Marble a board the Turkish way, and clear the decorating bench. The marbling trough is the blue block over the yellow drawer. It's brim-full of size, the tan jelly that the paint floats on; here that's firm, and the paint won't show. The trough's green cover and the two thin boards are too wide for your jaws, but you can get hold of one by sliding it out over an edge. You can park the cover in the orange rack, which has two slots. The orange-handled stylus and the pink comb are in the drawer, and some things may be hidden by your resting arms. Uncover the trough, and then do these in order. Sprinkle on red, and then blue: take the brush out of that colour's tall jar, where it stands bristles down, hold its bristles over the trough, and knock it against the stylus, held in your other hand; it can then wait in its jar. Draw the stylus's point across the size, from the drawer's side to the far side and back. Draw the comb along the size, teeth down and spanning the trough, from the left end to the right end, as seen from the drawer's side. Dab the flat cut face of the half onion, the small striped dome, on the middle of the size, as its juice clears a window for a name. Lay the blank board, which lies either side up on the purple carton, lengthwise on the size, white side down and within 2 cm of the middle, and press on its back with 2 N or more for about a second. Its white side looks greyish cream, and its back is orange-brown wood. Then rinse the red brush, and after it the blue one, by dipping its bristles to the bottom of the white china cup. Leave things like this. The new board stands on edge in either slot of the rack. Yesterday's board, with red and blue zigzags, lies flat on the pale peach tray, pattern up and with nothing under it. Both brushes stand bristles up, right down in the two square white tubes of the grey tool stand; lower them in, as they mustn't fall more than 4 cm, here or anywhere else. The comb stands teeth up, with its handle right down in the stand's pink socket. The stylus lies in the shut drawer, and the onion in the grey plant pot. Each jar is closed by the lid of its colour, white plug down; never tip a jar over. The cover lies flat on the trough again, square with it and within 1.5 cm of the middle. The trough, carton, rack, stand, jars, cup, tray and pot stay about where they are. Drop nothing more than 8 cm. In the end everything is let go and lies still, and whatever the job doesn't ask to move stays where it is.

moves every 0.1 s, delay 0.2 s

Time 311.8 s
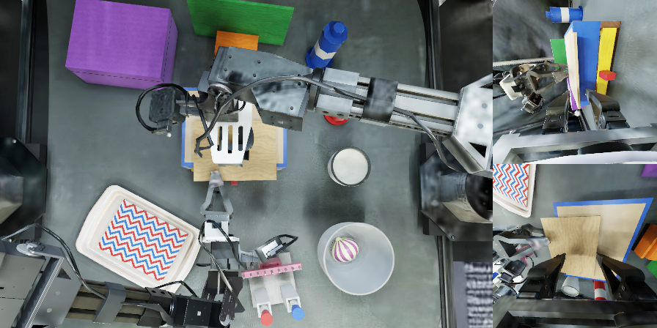C585 R500648274503598483503517599062 L492652258502521598498598479034

R510459521 L500500505500496500488
R521457516 L500501505499496500492
R533452505 L501502502
R543450497 L501502501
R548453493 L501502499
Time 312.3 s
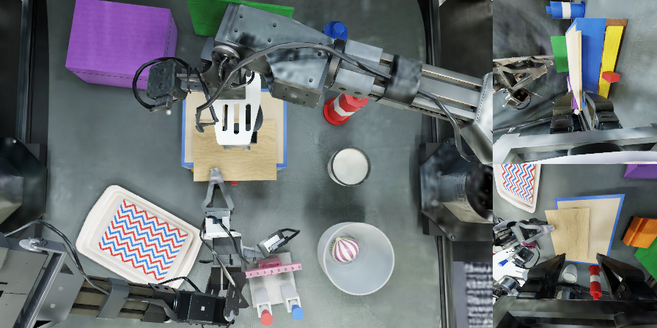C585 R504635278503598482503517598062 L492651260498521598499598479020

R549455492 L500502499
R550456492 L500502499
R550457492 L501502499
R550457492 L501501499500500501481
R550458492 L501500499500500501481
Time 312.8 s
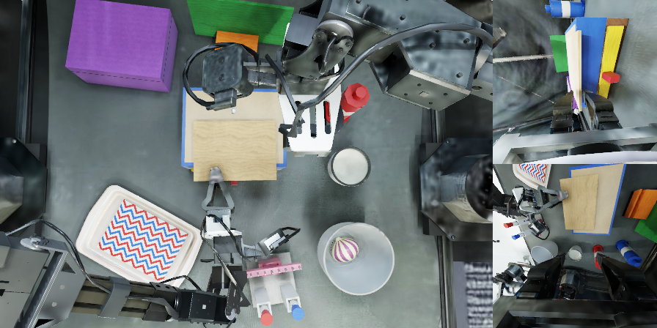C585 R524614273502599483502517599062 L492651260498522598500598478019

R541466493 L500501500500500501493
R531475495 L500502499499500500493
R517488499 L500496498504500501494
R508498501 L500488498509500501494
R502503503 L498477504512500501494
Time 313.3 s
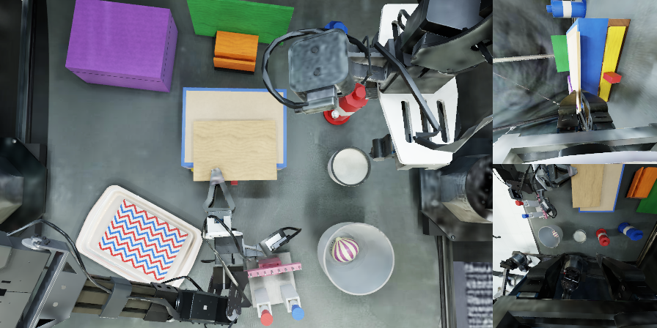C585 R542597269501599484501516599062 L492651260497520598499598480007

R500504503 L498469508512501501495
R500503503 L496468528500502500500
R500503504 L493468547487502499500
R500503503 L492470562477501499496
R499503502 L490474566473501499496
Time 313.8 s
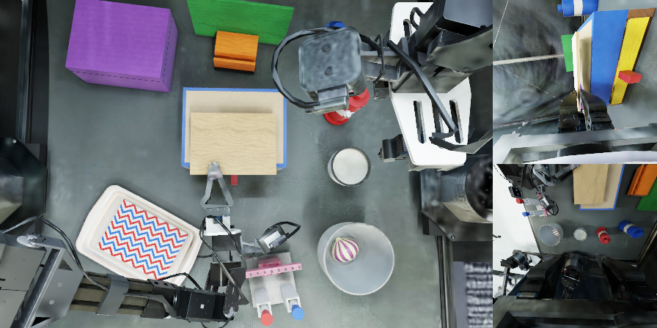C585 R543597269501599484502516599062 L491643265498514599495599486005

R499502500 L491478564470501499496
L492479561468502499496
L494482556466502499496
L496485553466502499496
L500487546465501498496
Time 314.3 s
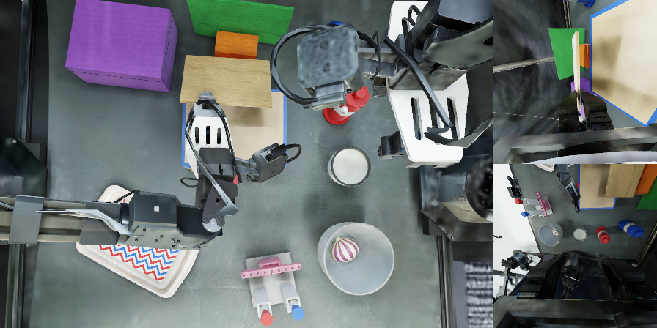C585 R543597270502599483503517599062 L488635295499560580491580440005

L504488541465501497496
L507489534465500496496
L509493528465500497496
L510501520465501499496
L511504515465502500496
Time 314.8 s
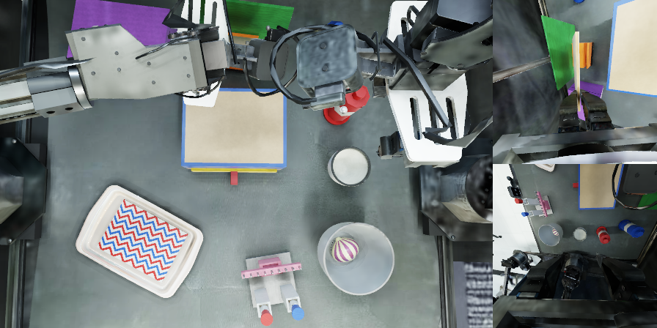C585 R543598270502599483503517599062 L487632312499590543489542410005

L512507508469501499496
L511510505474501499496
L508510501484502499496
L505509498493502499496
L505502497498501498496
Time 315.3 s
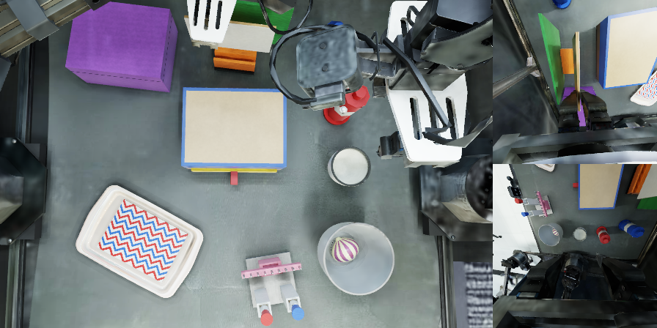C585 R543598270502599483503517599062 L490637318498600496489495401005

L504499497
L502499497
L502499498
L502499498
L501499498
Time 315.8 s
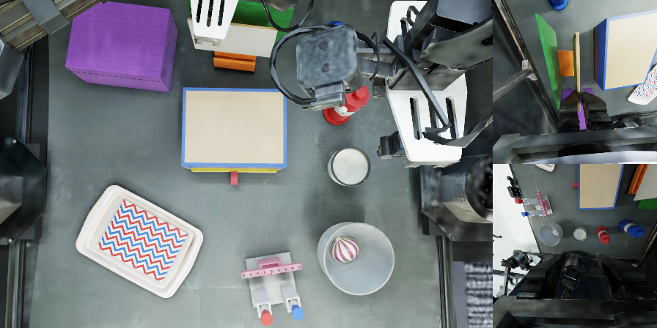C585 R543598270502599483503517599062 L491638318499600494488494401005

L501499499
L501499498
L501498499
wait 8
L502500499
L502502498501501500496
L503504498
L503507498
L501509499
L500509500
L499506499
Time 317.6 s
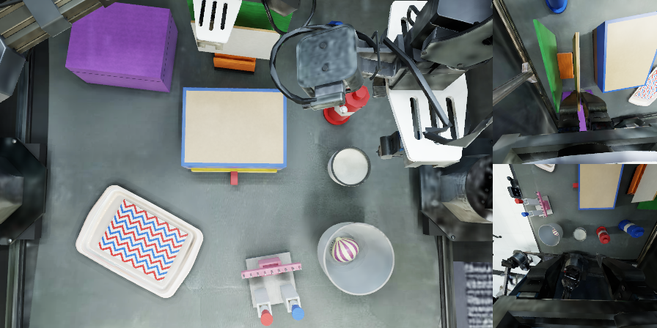C585 R543597270502599483503517599062 L493639317500600495487495401005

L498505500
L499504500
L499502500
L499502500
hold
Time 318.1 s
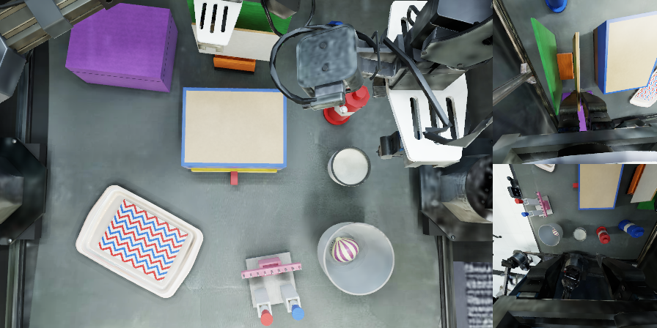C585 R543597270502599483503517599062 L492641317499600495487495401005

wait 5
L499503500
L500503500500500501496
L500505499
L500507500500500502496
L500509499
L500511498
L500507499
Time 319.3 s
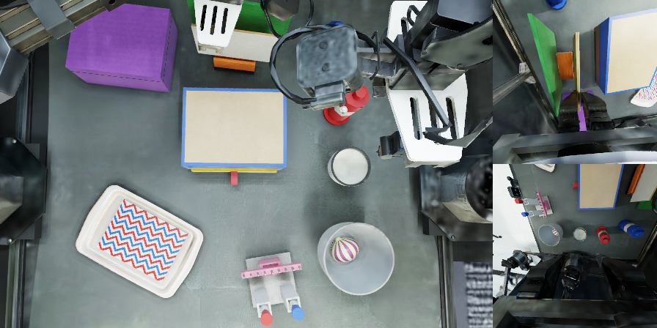C585 R543597270502599483503517599062 L492643318498600495487494401005

L500507499
L500509499
L500509499
L500508499
L500509500
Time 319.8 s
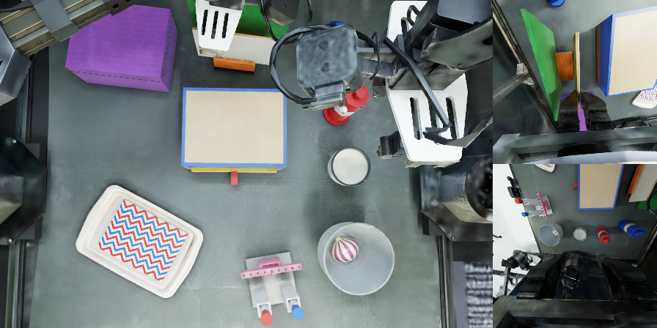C585 R543597270502599483503517599062 L492646318498600495487495401005

L500508500
L500508499
L499509499
L500508499
L500509500
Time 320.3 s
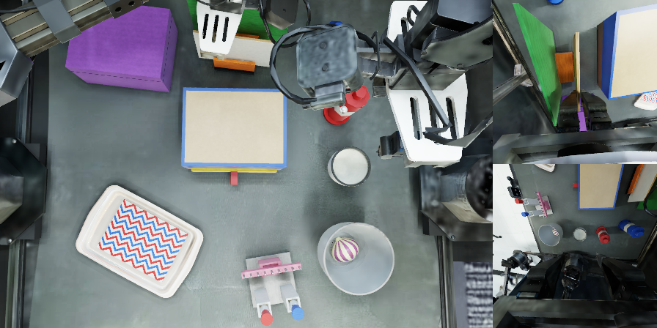C585 R543597270502599483503517599062 L492649318498600495487495401005

L500510499
L500508500
L499507500
L499507500
L500505499
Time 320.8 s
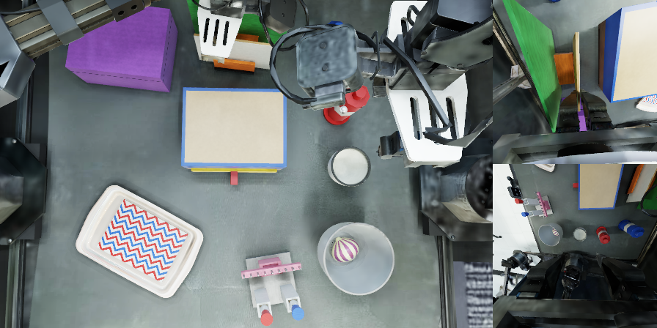C585 R543597270502599483503517599062 L492651318498600495487495401005

L500504500
L499504499
L500500500
L500500500
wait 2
L500501500500500500522
L501501501500500500522
L500501500500500500516
hold
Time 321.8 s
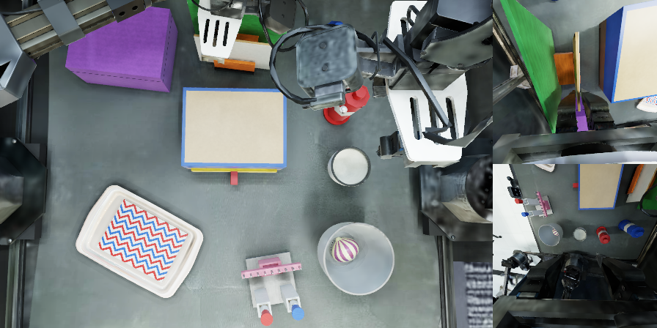C585 R543597270502599483503517599062 L492652318497600495487495401017

hold
hold
L500493501
L501487500
L501475501
L501466500
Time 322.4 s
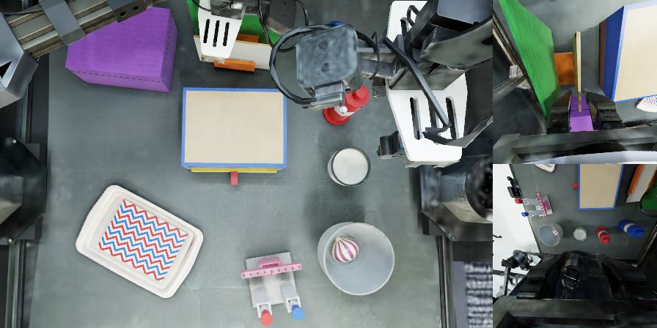C585 R543597270502599483503517599062 L492651318497600495487494401025

L503460505499502493500
L506457509497503486500
L507459518496502477500
L508462527496500470500
L508478529498497468500
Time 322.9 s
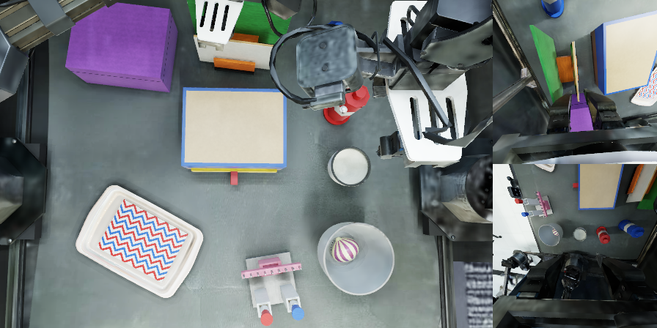C585 R543597270502599483503517599062 L495638319509599491481493402025

L508492529499494468500
L508500521500493474500
L506504516501493480500
L503501508501496488500
L501497504500498494500
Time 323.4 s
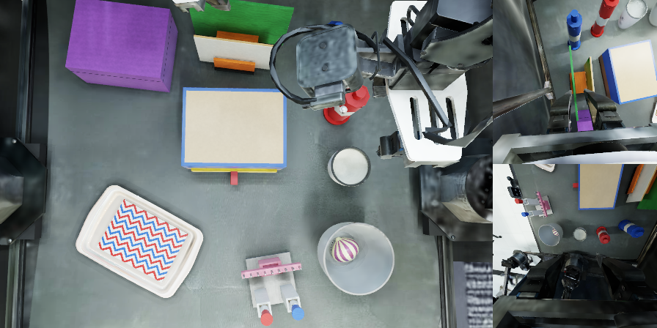C585 R543597270502599483503517599062 L498636329546589491483498401025

L498494501
L497494502
L497494501
L497494501
L498496502
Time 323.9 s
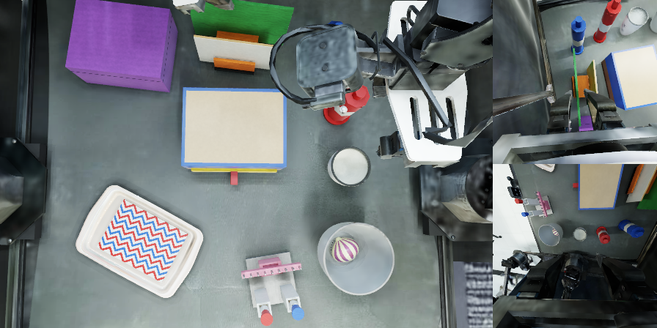C585 R543597270502599483503517599062 L499637330552585492485500401025

L498498502
hold
hold
hold
hold
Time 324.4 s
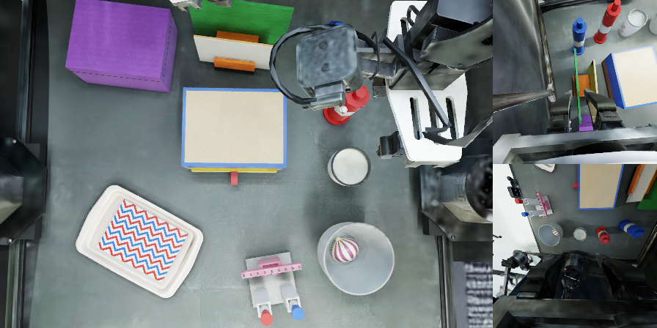C585 R543597270502599483503517599062 L499635331552585492486500401025

hold
L502503499
L504508498499499501500
L509514497
L513521497
L515525496498500501500
L516524494
L513518494
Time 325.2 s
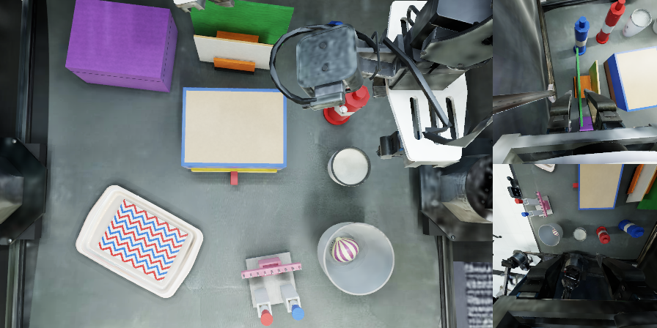C585 R543597270502599483503517599062 L500638332553585493487500401025

L510511496
L507507497
L507506498
L506505498
L506504497
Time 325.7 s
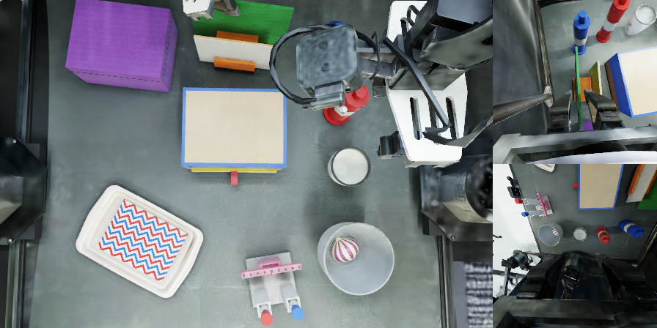C585 R543597270502599483503517599062 L502643331552585492487499401025

L505503497500500500475
L504502498500500500475
L502501500500500500487
hold
hold
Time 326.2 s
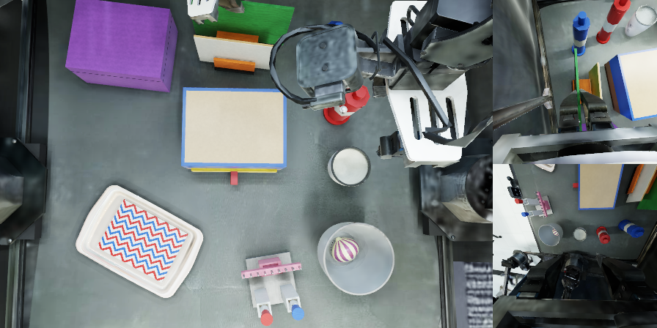C585 R543597270502599483503517599062 L504644330552585492487499401005

L499502499
L499495500
L499488500501500499496
L500473499
L500459499
L498445498505500498496
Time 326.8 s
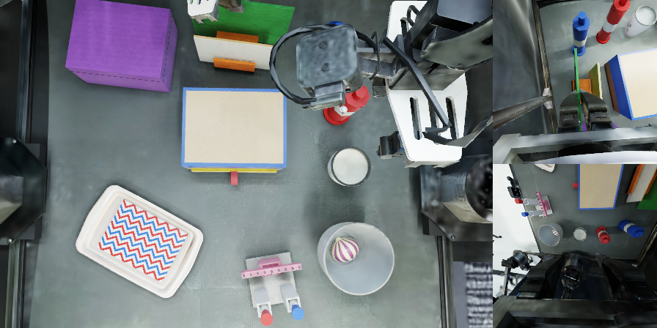C585 R543597270502599483503517599062 L503643330552585491487498401005

L496437496510500497496
L491435488522499496496
L488437479531498496496
L488448467536499496496
L488463460536499497496
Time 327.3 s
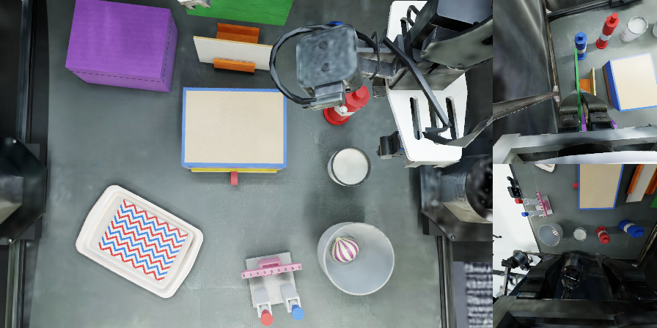C585 R543597270502599483503517599062 L501624328552585505489513401005

L490480459533499498496
L492489460531499498496
L494498461528500499496
L496504462527501500496
L498510459526501500496
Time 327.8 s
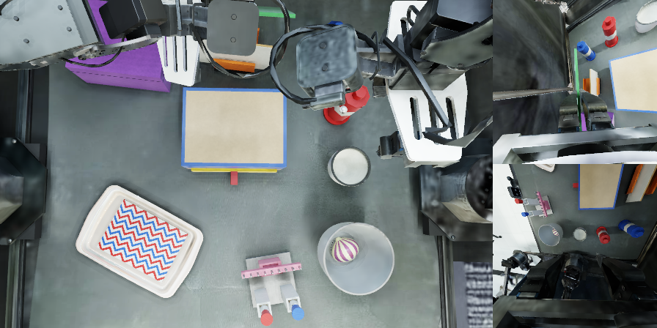C585 R543597270502599483503517599062 L498612310554571545494556417005

L499514455527501500496
L500521451527501501496
L502527449528501501496
L503532448526500501496
L503534448525500501496
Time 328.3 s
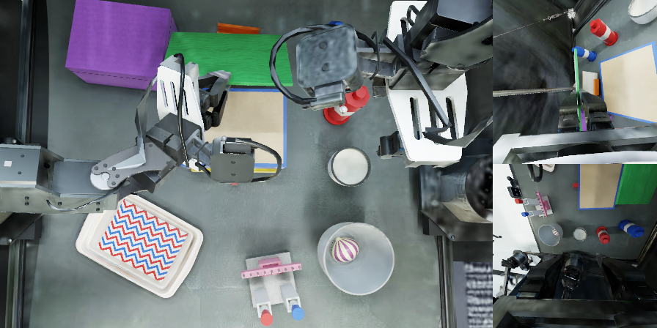C585 R543597270502599483503517599062 L499619288554551567498581441005

L503535449523500501496
L504536449522499500496
L504529459518499499496
L504520468514500498496
L503509485509500499496
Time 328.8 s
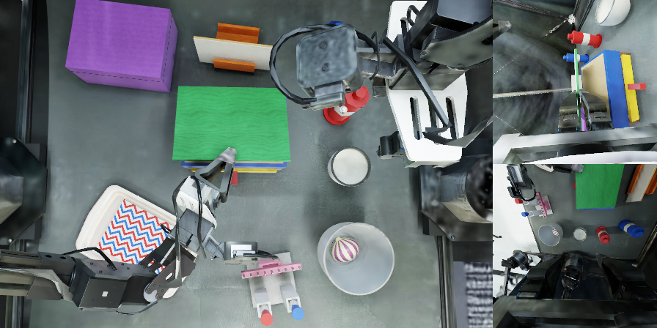C585 R543597270502599483503517599062 L500636264553528580496595469005

L502501496505499499496
L502496501502500498496
L501497502
L501495502
L501496502
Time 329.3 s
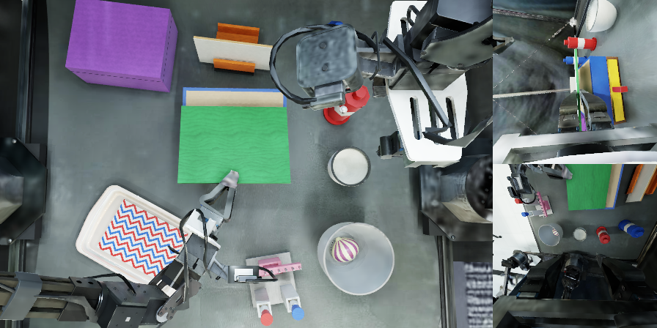C585 R543597270502599483503517599062 L501640258553522582496597477005

L500496502
L500497503
L499499503
L499500502
L499500503
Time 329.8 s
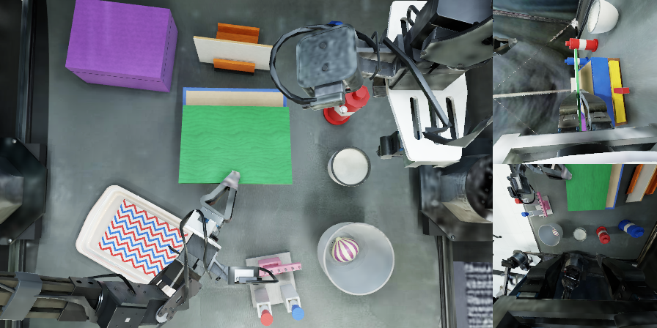C585 R543597270502599483503517599062 L502640258554520582497597478005

L499500502
hold
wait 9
L499503500
L499506500
L498512500500500500508
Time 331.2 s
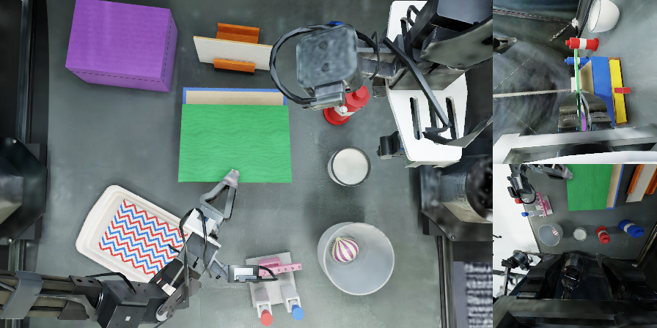C585 R543597270502599483503517599062 L501640258554520582498597478005

L498516501500501500500
L499517500500501501514
L500513500501501501509
L500513499501500501505
L499514499
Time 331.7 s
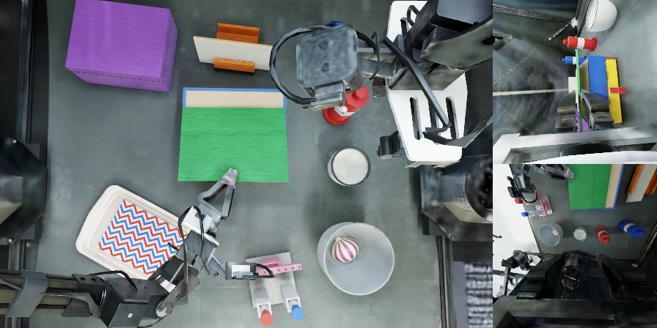C585 R543597270502599483503517599062 L501643258554520582500597477016

L500515498500500501507
L500517497500501501507
L501516496500501501506
L501515496
L501512494
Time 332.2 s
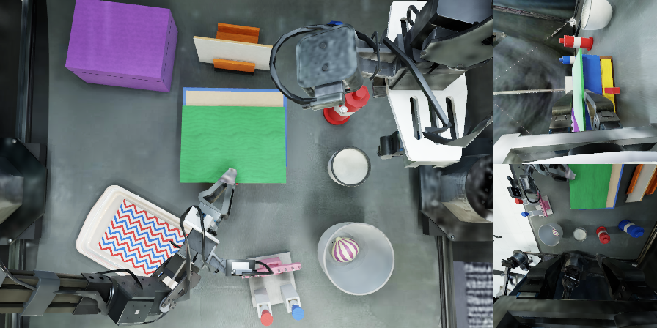C585 R543597270502599483503517599062 L500648259554520582500597477022

L501509491
L501505481
L501504473
L501503469
L501503470
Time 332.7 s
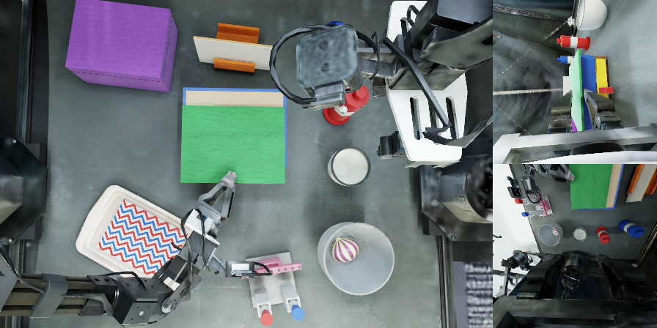C585 R543597270502599483503517599062 L500650256553520582500597477023

L501503480500500501485
L501504488500500502485
L502503494500500502484
L502503496501501502492
L503503498
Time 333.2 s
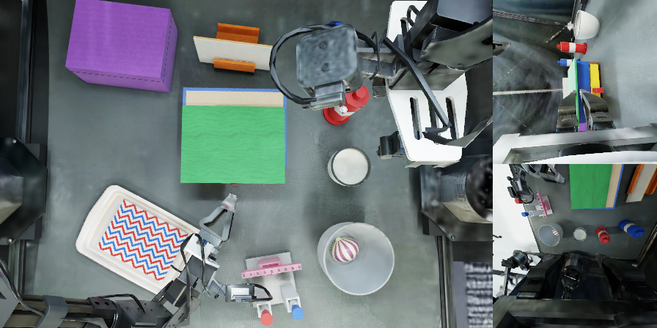C585 R543597270502599483503517599062 L501650248554520582500597477004

L502503500
L502503505
L501504512
L501504519
L500502522
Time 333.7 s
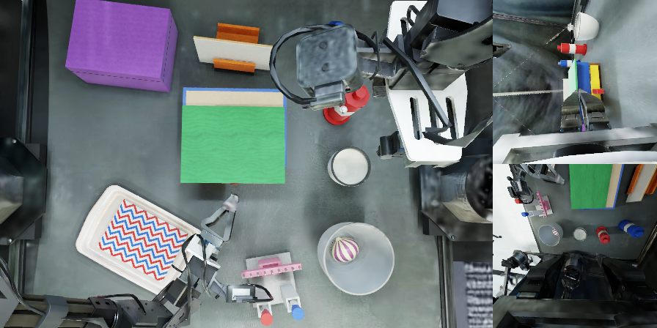C585 R543597270502599483503517599062 L501651249555519581499597478000

L500500521
L500499521
L501499519
L500500517
L501499511
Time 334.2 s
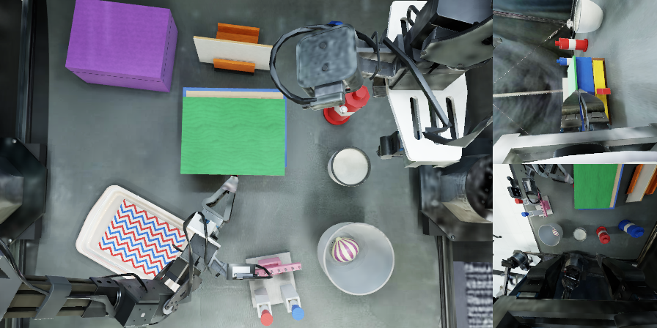C585 R543597270502599483503517599062 L501651257554520582498598478000

L500499506
L500497499
L500496495
L499486491499499499514
L500475486499499499514
